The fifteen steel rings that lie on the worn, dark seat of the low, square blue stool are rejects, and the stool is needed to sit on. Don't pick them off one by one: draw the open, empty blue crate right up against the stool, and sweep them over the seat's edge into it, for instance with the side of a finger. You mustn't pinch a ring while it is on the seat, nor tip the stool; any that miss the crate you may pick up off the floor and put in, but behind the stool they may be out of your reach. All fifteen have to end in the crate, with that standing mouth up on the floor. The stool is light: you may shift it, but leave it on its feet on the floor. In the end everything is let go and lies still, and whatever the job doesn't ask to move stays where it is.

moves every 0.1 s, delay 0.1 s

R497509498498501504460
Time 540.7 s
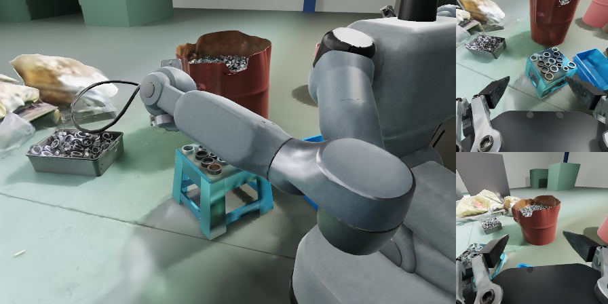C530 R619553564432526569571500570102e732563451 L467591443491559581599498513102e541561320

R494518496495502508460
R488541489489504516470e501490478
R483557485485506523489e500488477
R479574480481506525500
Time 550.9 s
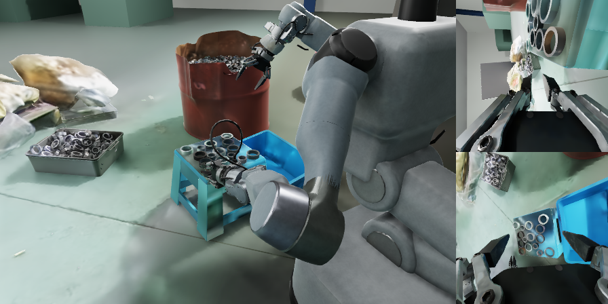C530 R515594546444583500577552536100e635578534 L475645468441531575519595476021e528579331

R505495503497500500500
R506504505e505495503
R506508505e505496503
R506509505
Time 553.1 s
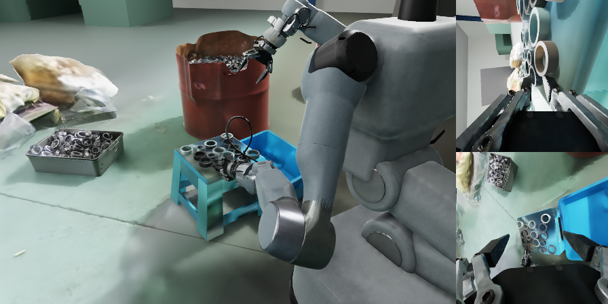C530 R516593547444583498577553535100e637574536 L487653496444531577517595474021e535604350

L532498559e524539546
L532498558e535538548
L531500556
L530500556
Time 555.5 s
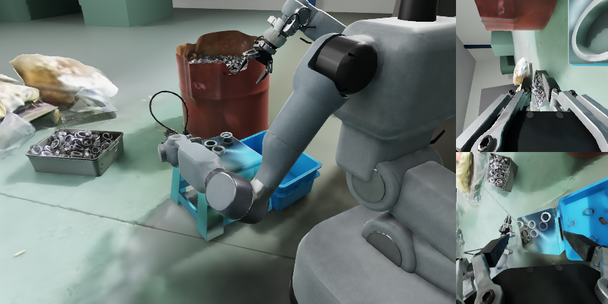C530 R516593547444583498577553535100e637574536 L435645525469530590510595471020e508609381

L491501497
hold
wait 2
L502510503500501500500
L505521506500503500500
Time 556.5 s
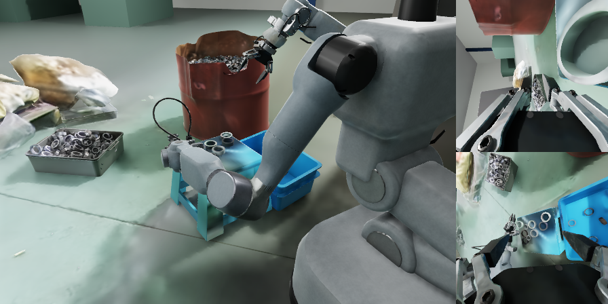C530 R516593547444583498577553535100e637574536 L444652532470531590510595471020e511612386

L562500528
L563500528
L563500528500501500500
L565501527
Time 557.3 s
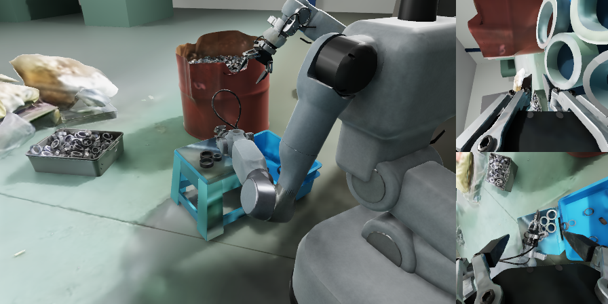C530 R516593547444583498577553535100e637574536 L490653554468531590509595471020e529622396

L557489525
L549480522500500499500e503501519
L519472509e486496507
L495470497
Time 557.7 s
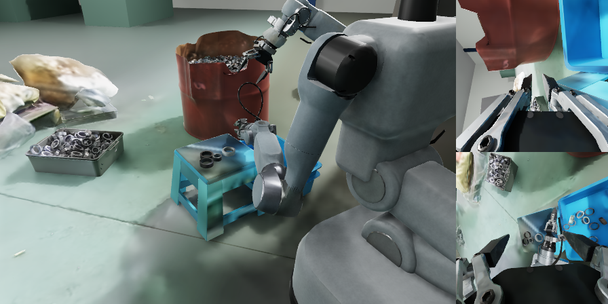C530 R516593547444583498577553535100e637574536 L509647562470532590511595470020e532624400

L466481471501498501500
L457490453
L452503441499497501500
L453502440500497501500
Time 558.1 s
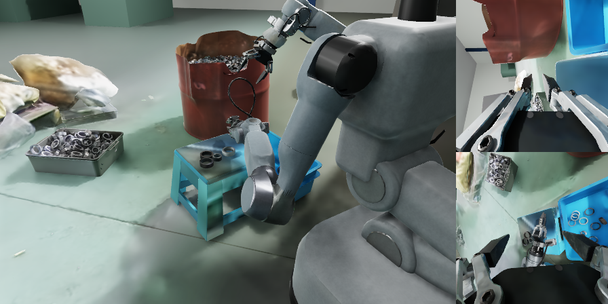C530 R516593547444583498577553535100e637574536 L492643546467531589511595471020e525619387

L456502440500497500500
L454504439499497500500
L455503440500497501500
L453504439500496501500
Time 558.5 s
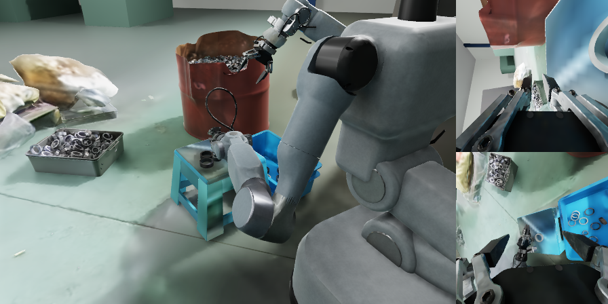C530 R516593547444583498577553535100e637574536 L474644522464530588512595472020e521610367

L455506440499497500500
L455505440499497500500e493468461
L465505454
L477506468
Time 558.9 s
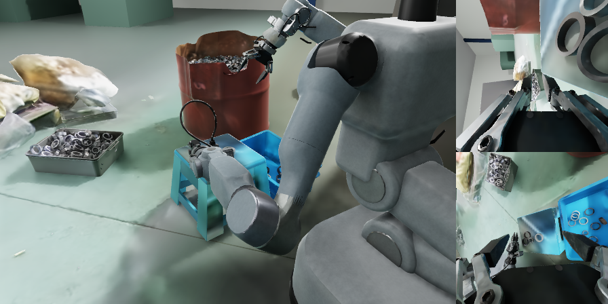C530 R516593547444583498577553535100e637574536 L458645500461530587513595473020e519601353

L490503485
L495502494
hold
hold
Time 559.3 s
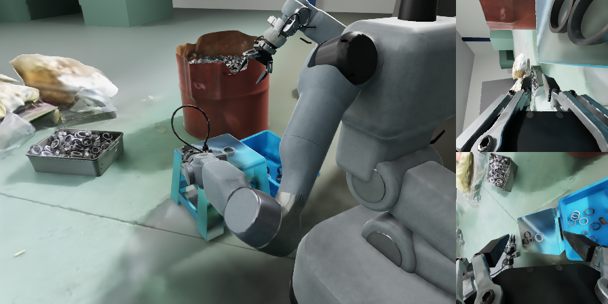C530 R516593547444583498577553535100e637574536 L455646496461531587513595472020e519598350

L504509501500502500500
L507518503500505500500
L520520513499505500500
L530515522499503500500
L542506533
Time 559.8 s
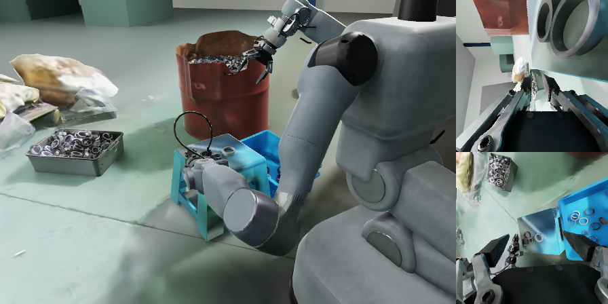C530 R516593547444583498577553535100e637574536 L462652501466531588511595471020e520601353

L546500537
L551497540
L553499540
L554499540
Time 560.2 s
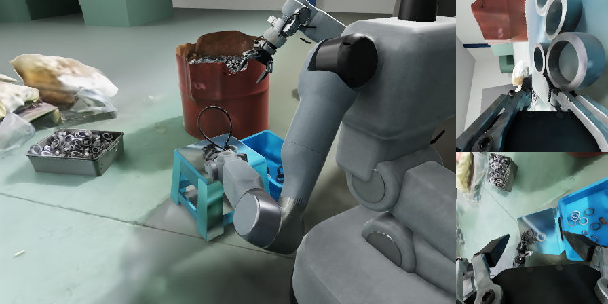C530 R516593547444583498577553535101e637574536 L479653515465531588510595470019e524609361

L553499540
L553499540
L552499539
L550498538
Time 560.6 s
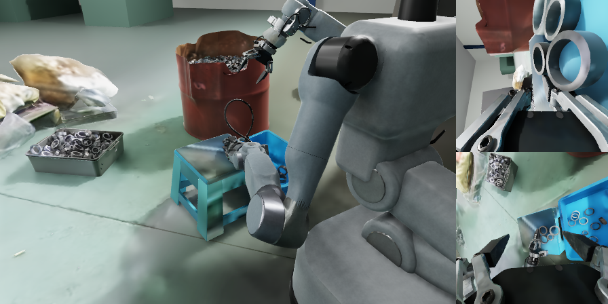C530 R516593547444583498577553535101e637574536 L498653530465531588511595471019e531617373

L550499538
L547493536
L544487534
L530481525
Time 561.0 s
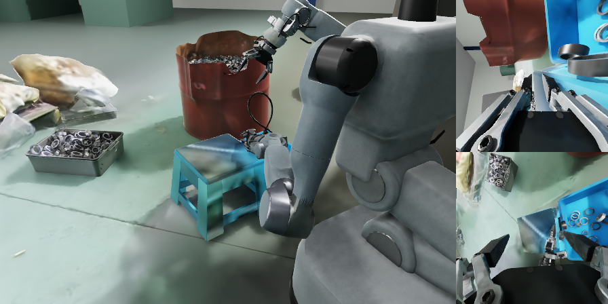C530 R516593547444583498577553535101e637574536 L516651545466531589511595471019e537623385

L520480517
L508487508
L505492504
L502498501
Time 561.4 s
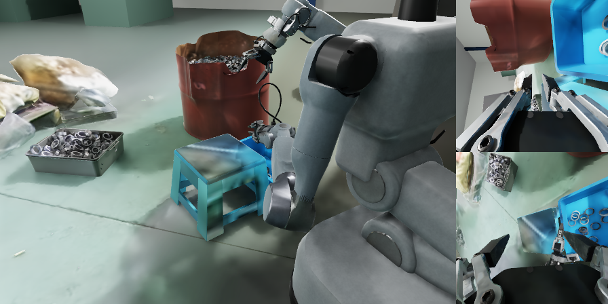C530 R516593547444583498577553535101e637574536 L521646549466531589511595471019e539624390

L501498501
L501498501
L501498501
L501498501
hold
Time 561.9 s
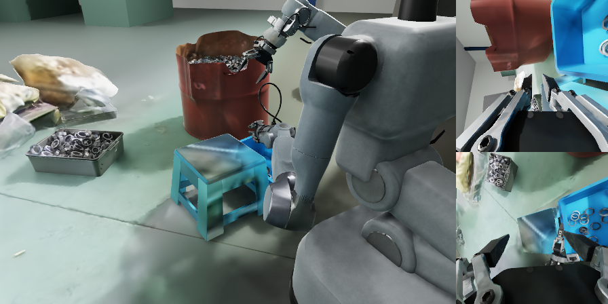C530 R516593547444583498577553535101e637574536 L521646549466531589511595471019e539624390

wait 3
R501500497499502499500 L496494494
R503500493498504498500 L491488488
R505499485496506498500e509486507 L478478472500500501540
R507498480495507497500e511483508 L468471459500500501540
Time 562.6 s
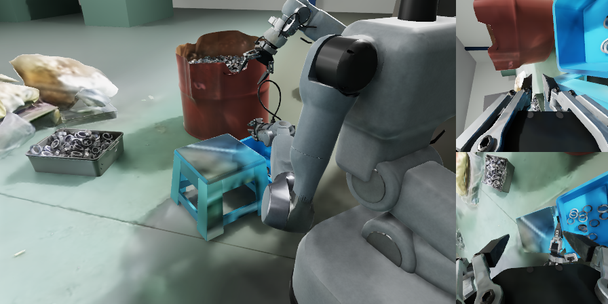C530 R517593544446584497581553527101e638573536 L518641544467531589511595471031e536622384

R510499483496508496500 L463468453501500500540
R508499480495509497500 L464469452501500500540
R506499484496506497500 L472478464500499501540
R504499488498503498500e505488505 L482485477500500501526
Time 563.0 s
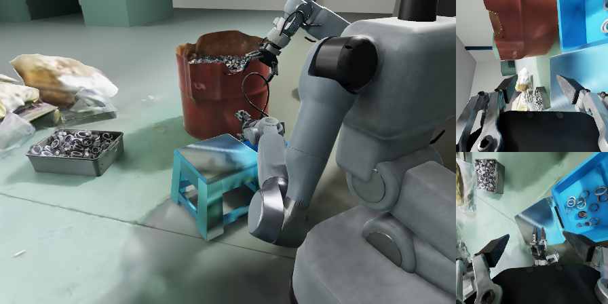C530 R521594537450587497586549514101e640569538 L504630526466531589511595471089e529615369

R502498496e505490504 L493494489500501500512
R501499498 L495498495
hold
hold
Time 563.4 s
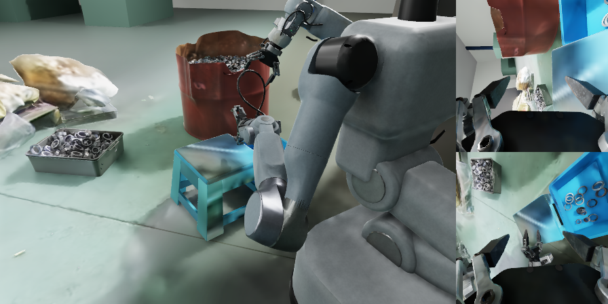C530 R522593537451587498587549512101e641567539 L503628524467531589511595471100e527612365

hold
hold
hold
hold
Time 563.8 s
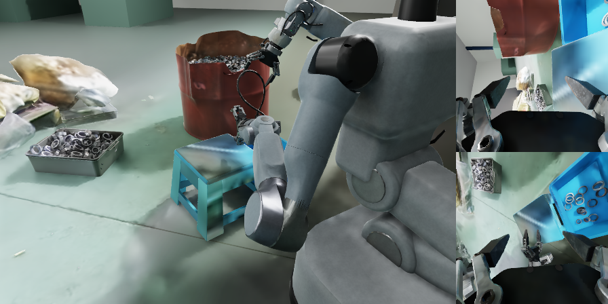C530 R522593536451587498586549512101e641567539 L502628523467531589511595471100e527612365

hold
hold
hold
hold
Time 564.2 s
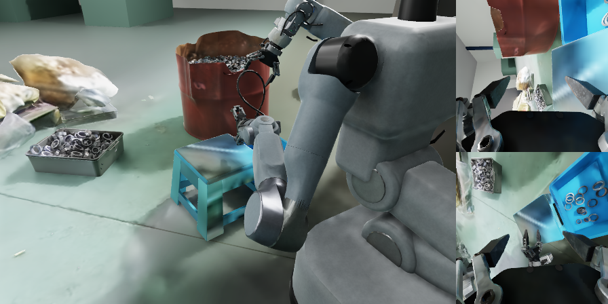C530 R522593536451587498586549512101e641567539 L502628523467531589511595471100e527612364

hold
hold
hold
hold
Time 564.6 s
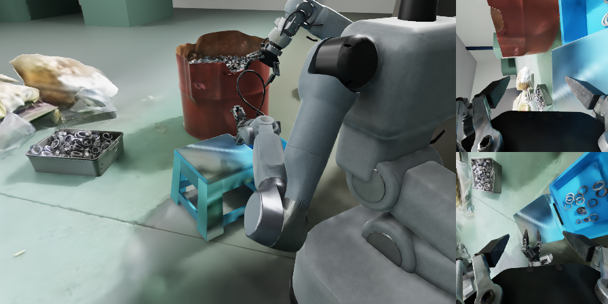C530 R522593536451587498586549512101e641567539 L502628523467531589511595471100e527612364

done
